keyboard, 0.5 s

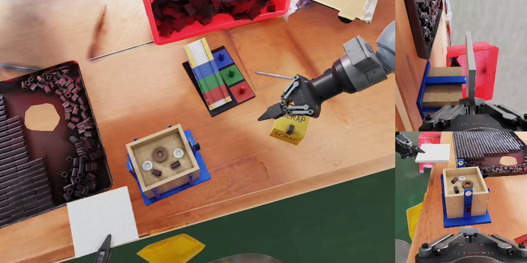R 137 659 278, -75 63 -20, -27 -1 96, 0. L -183 722 34, 25 0 97, 1 -100 0, 8. Camera 837, 0 94 35, 100 0 0

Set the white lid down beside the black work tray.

R> d52 f8 s1 k1 e2 j3 L> a1 f91 e1 x8
